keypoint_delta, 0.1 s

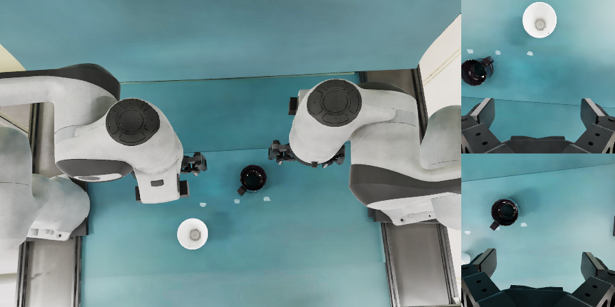R 153 846 196, 4 100 -2, 100 -4 -8, 85. L -119 858 172, 4 100 -2, -99 4 -12, 85. Camera 1180, 0 97 24, 100 0 0

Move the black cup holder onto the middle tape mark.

R535478528501499513498499490 L537534508494498509495502497
